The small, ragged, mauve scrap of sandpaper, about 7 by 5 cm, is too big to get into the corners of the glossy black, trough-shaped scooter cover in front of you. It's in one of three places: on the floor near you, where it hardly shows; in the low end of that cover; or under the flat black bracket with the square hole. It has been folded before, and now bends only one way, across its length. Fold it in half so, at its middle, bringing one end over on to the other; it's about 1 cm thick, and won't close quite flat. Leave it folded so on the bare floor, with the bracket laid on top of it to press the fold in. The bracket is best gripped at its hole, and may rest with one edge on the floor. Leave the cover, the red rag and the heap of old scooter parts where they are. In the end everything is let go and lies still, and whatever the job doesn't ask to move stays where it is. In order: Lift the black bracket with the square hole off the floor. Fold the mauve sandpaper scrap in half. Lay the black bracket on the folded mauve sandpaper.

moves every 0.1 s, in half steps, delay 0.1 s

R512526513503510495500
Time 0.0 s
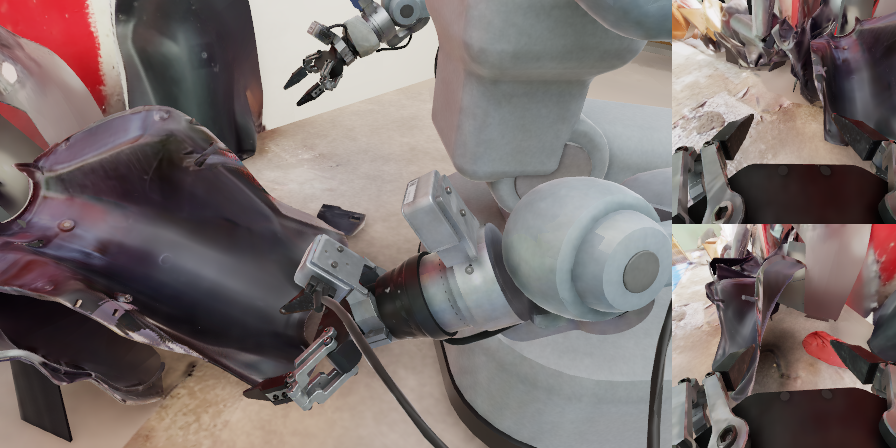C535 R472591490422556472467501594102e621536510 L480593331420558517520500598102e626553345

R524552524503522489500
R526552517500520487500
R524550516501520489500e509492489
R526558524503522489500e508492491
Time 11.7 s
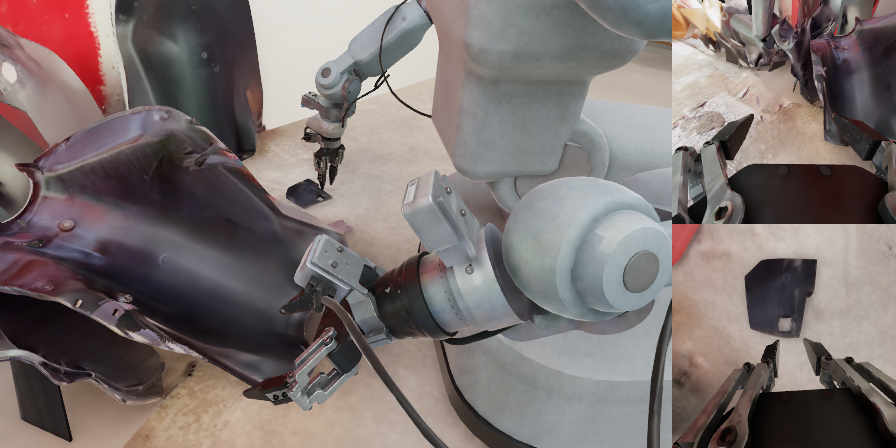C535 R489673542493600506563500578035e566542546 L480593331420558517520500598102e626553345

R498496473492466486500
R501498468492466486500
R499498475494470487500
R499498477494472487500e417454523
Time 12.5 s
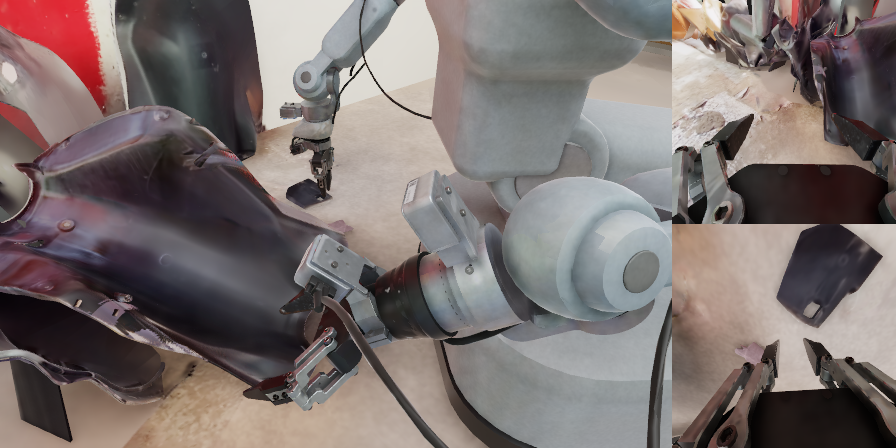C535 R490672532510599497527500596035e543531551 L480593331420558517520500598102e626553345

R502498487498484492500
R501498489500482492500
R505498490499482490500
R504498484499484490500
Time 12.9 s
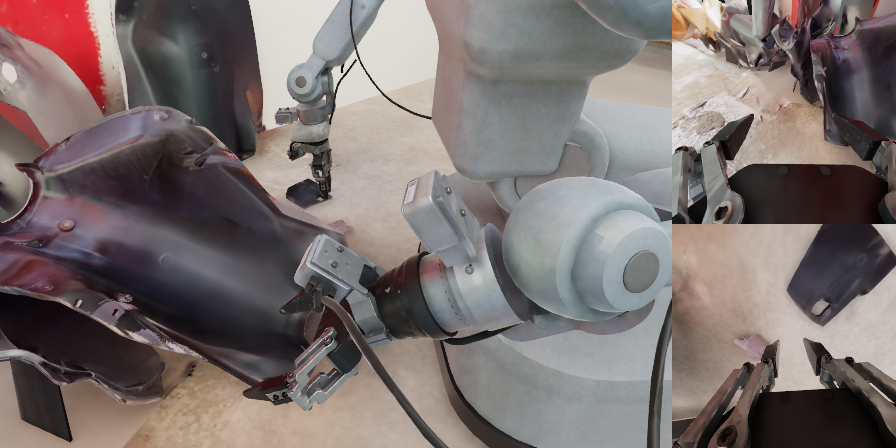C535 R491672528517598497513500599035e530526551 L480593331420558517520500598102e626553345

R506498484501482489508
R507498481500480487508
R510498476500476485511
R511498480501472483507
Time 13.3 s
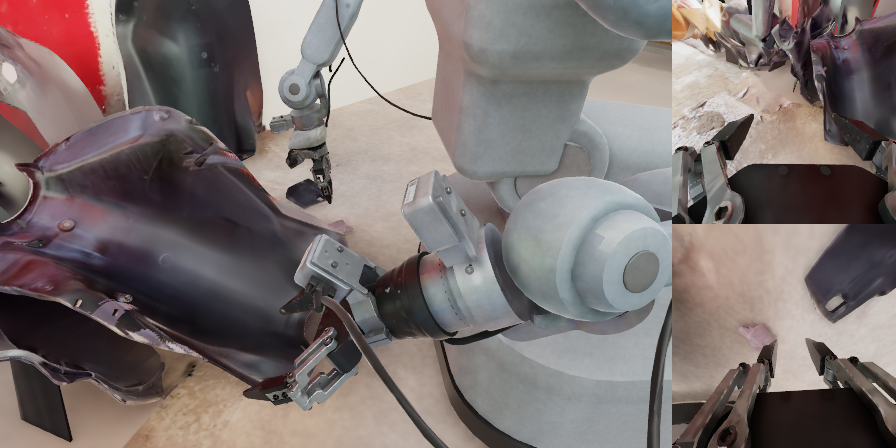C535 R493672524526597500500500600044e514522545 L480593331420558517520500598102e626553345

R518498476503470480512e386474440
R518496476504468480509
R519496480505470482512
R518498482506474484508
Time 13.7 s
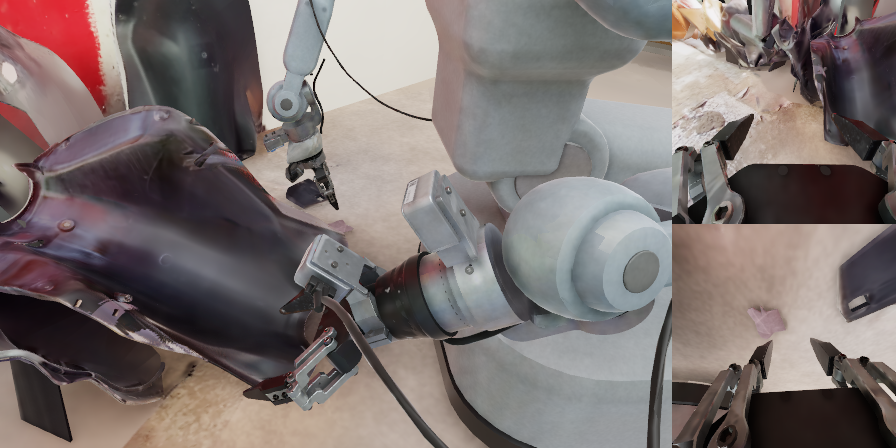C535 R498672517538592507479501598057e495518534 L480593331420558517520500598102e626553345

R515500487505478488505e432496435
R507498494502488493500
R506498498503490495508
R507498496505490494508e464498456
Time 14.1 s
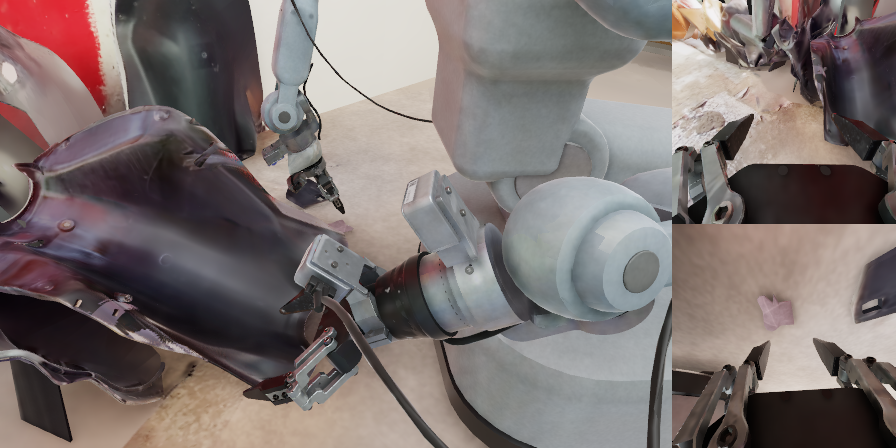C535 R500672515543590513470500595063e485518525 L480593331420558517520500598102e626553345

R507500488502488493505e456496442
R506498492502488493500
R505498496505490494500
R505498494505490494500e469500451
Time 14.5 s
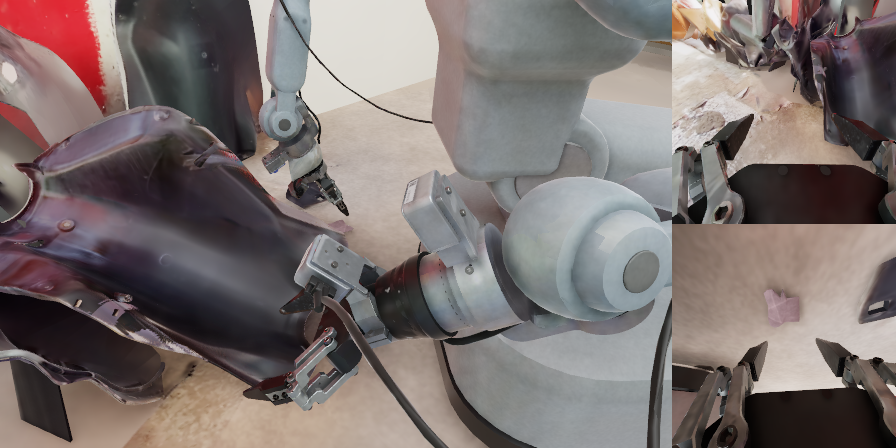C535 R502672513545587519463500593069e478518516 L480593331420558517520500598102e626553345

R507500494503492495500e466498443
hold
R498498507
R497498503
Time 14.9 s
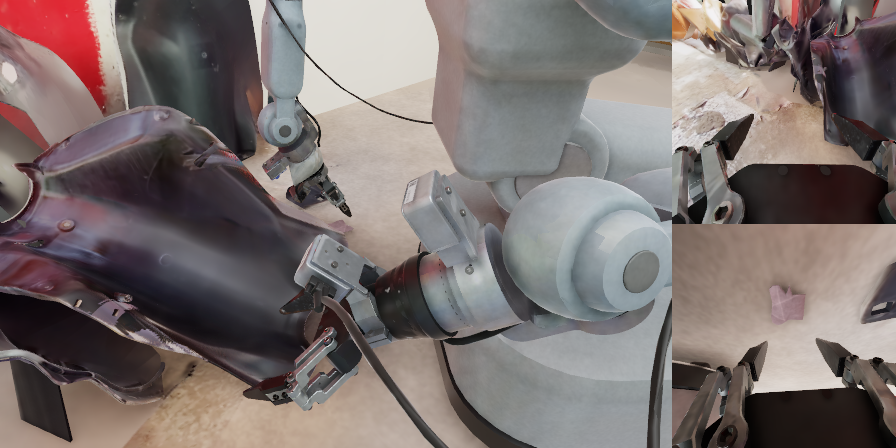C535 R503672512547586521459500591069e475518510 L480593331420558517520500598102e626553345

R496500501
hold
hold
hold
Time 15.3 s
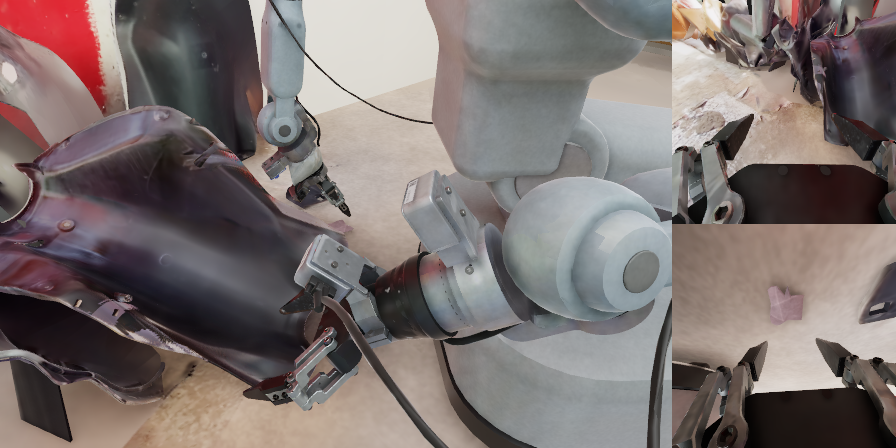C535 R503672512547586521459500591069e475518509 L480593331420558517520500598102e626553345

hold
R484514490500506500500
R472528483498510501500
R470530484499510502500
R481526491501508502500e483522451
R488524493e478520442
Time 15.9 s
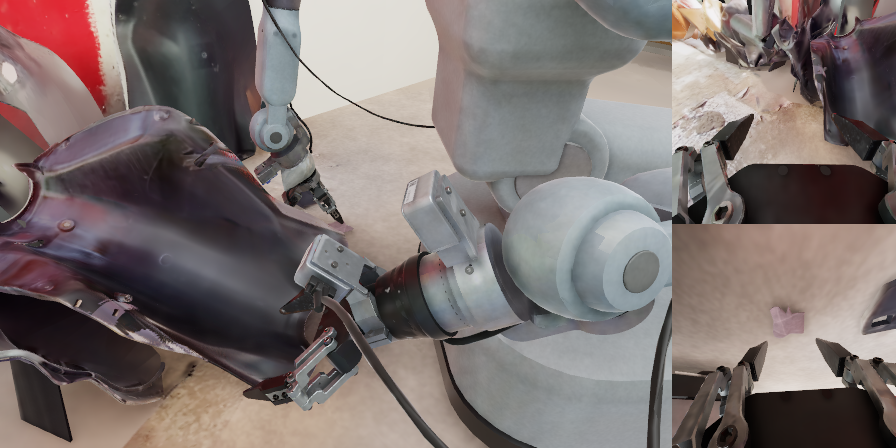C535 R498677509547586517466500594069e474522507 L480593331420558517520500598102e626553345

R488522502502500499500
R493518506
R498516501e492516465
R501514498e490514459
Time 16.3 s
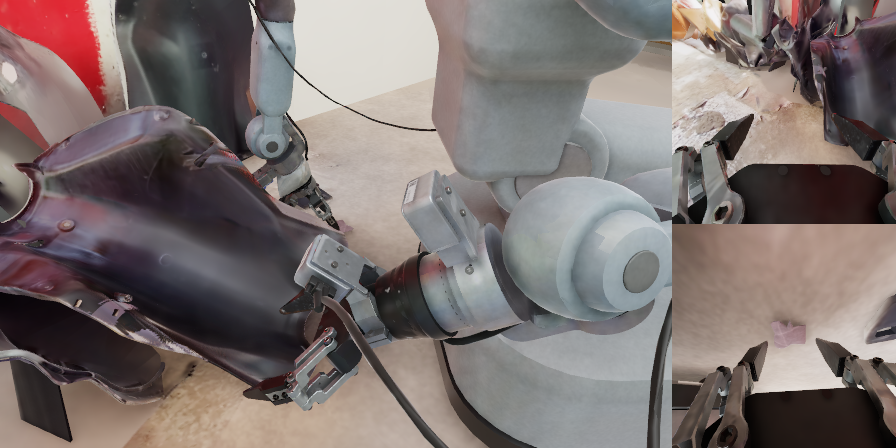C535 R496681508548586517467500594069e472526499 L480593331420558517520500598102e626553345

R502512506
R504512507
R502514501
R502510499e496512474
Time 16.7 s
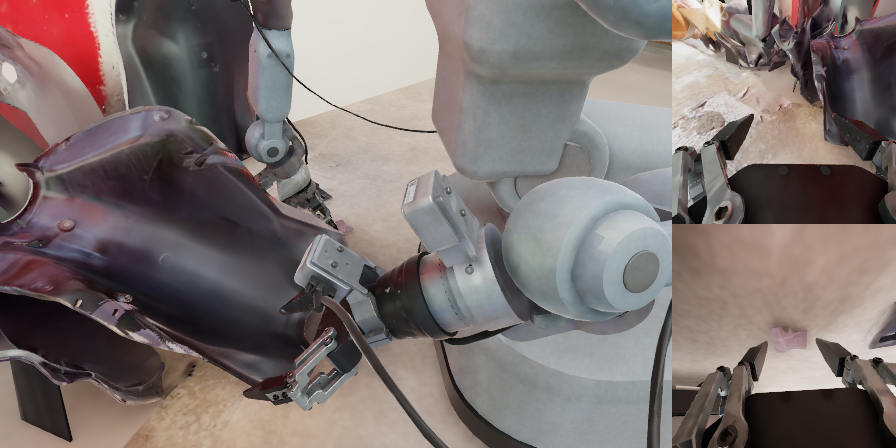C535 R496683508547586517467500594069e471528494 L480593331420558517520500598102e626553345

R502506499500502500492e495506476
R501502504502500499492
R504500505502500499484
R504500501500500500484
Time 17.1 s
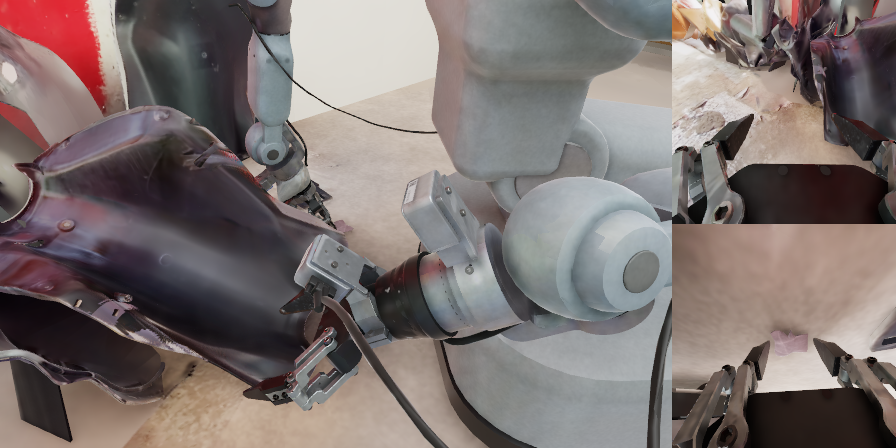C535 R495684508548586517467499594059e470529492 L480593331420558517520500598102e626553345

R504500499500500500484
R504500501499500498488
R502500501499500498491
R501500502500500500492
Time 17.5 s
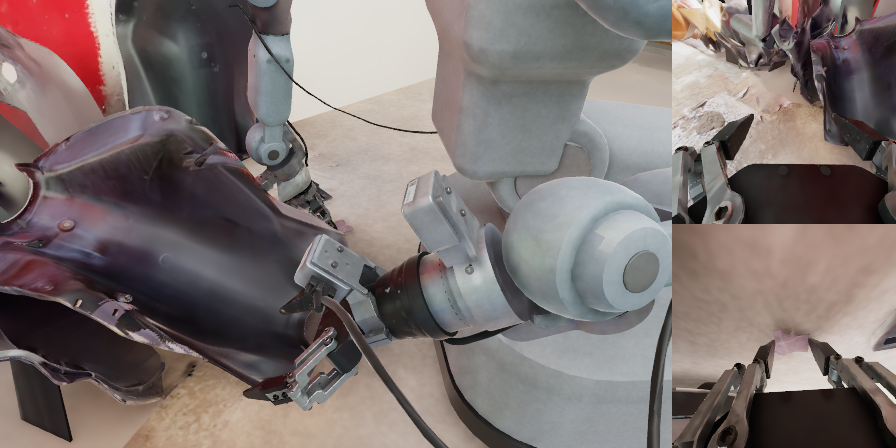C535 R496684508548586517467500594048e470529492 L480593331420558517520500598102e626553345

R500500500500500500492
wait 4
R500498500496500514490
R498498501490500530490
R502496499488500537490
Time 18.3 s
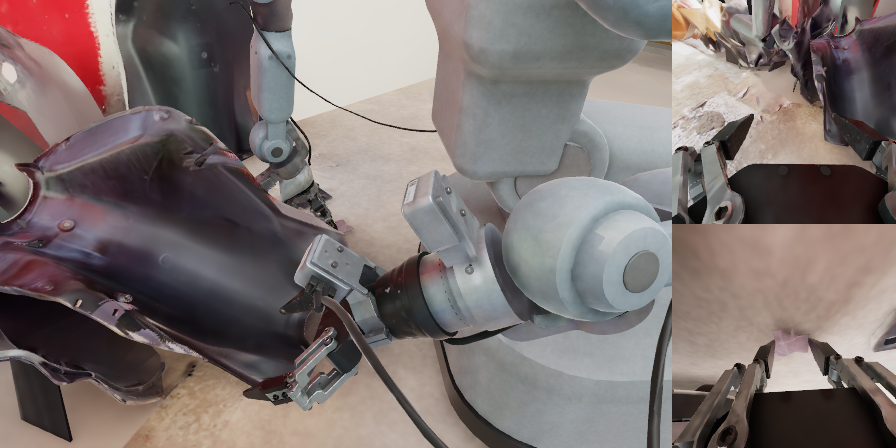C535 R496684508542589515467500595048e471527494 L480593331420558517520500598102e626553345

R502494499488500537490
R502494499488500535490e523470570
R502496501488500535490e531480574
R502496499488502535490
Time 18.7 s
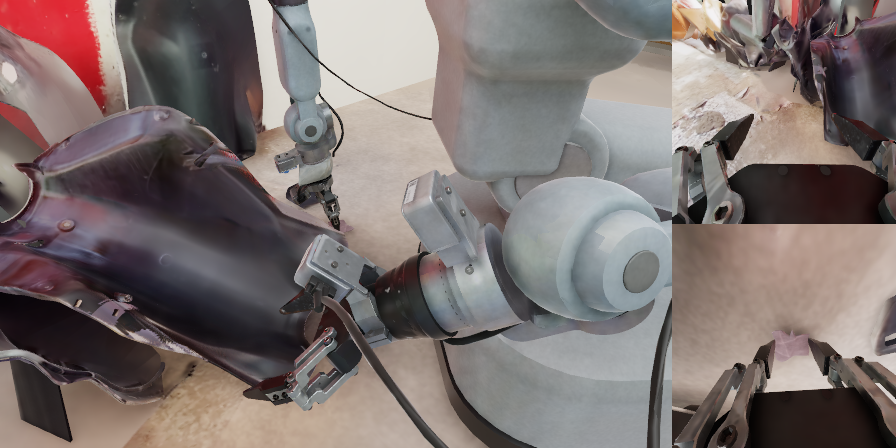C535 R496683508518598506467500594048e473519506 L480593331420558517520500598102e626553345

R502496499489500534490
R502498501489500534490
R504498501488502535490e542518558
R517498501488502531490e549526560
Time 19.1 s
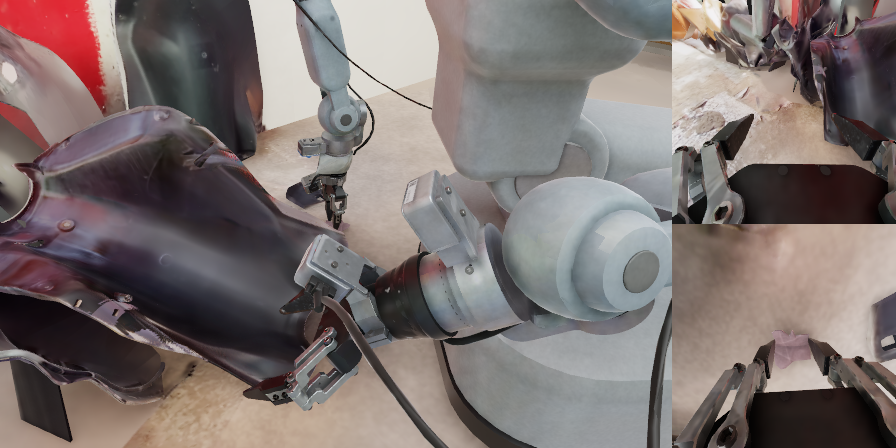C535 R494682508491600498467499594048e480520517 L480593331420558517520500598102e626553345

R517500501488502531490
R509500495487500533490
R513502500489500533490e565544549
R512502505490502530490e572542554
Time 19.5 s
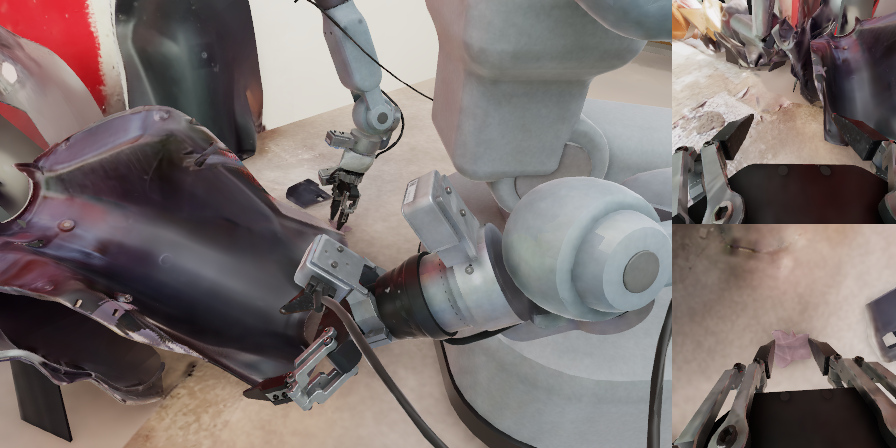C535 R496682508467594489466500594048e489526526 L480593331420558517520500598102e626553345

R508502506490504528490
R506504505492502523490
R506504505495500518490e584522550
R504504505496500514490
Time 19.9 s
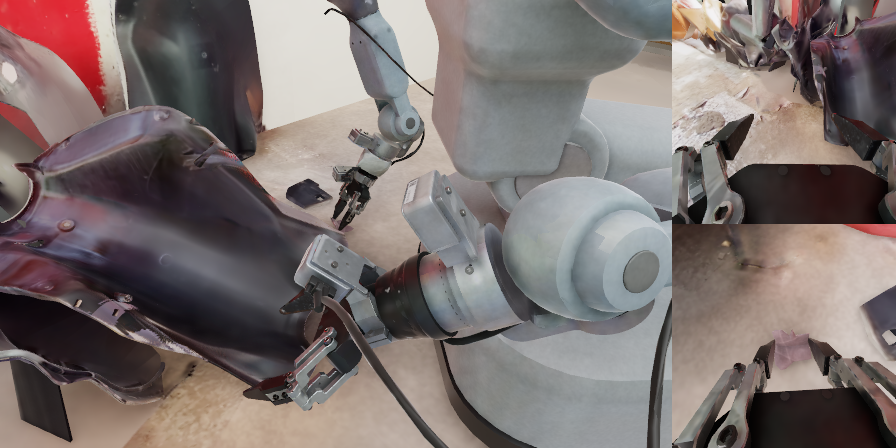C535 R497681508450585483467500594048e503534536 L480593331420558517520500598102e626553345

R504504505497502511490
R503506503497502509490
R503506503497502509490e564514525
R503506503498500509490e561512522
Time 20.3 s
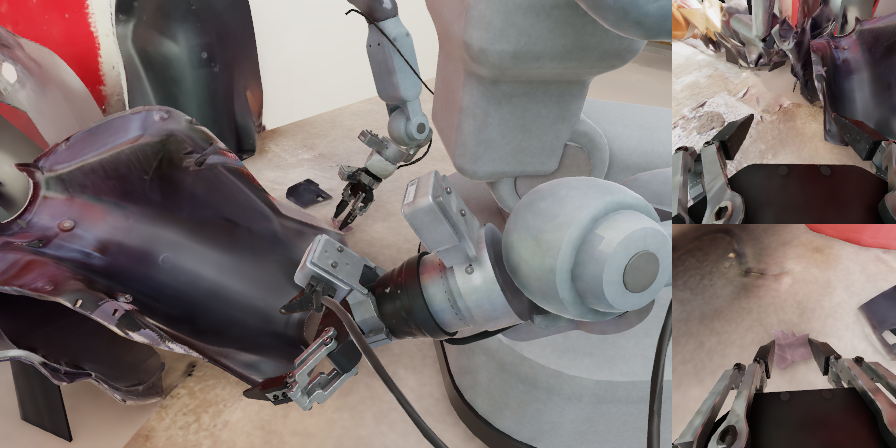C535 R497681508442579480467500595048e517536542 L480593331420558517520500598102e626553345

R504506505498500509490
R503506503498500507490
R503506503498500507490
R503506503500502506490e551512510
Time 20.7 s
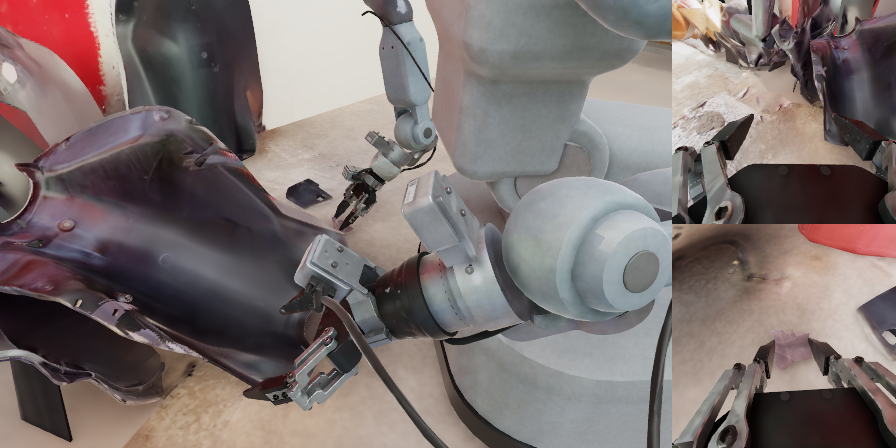C535 R497681508437574478467500594048e527539545 L480593331420558517520500598102e626553345

R503506503500502506490
R503506503
R503506503e515504502
R503506503502500499540
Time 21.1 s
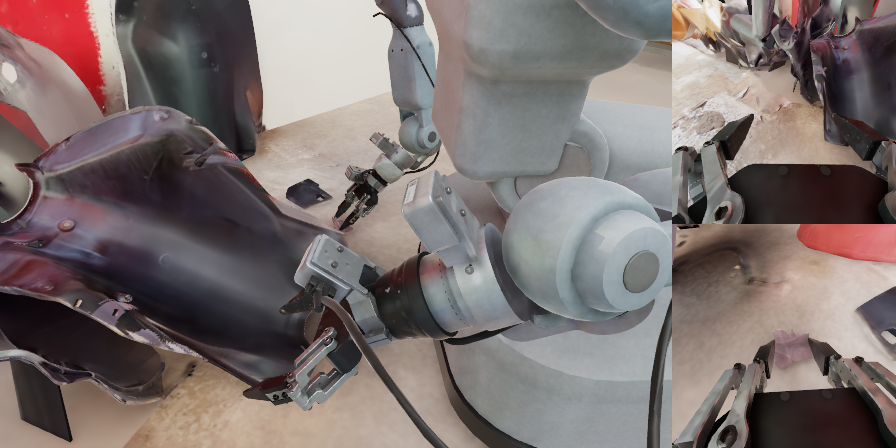C535 R497681508434572477468500595048e533540546 L480593331420558517520500598102e626553345

R503506503502500499540
R501502502500500500535
R498500499498500501516
R496498499500500500505
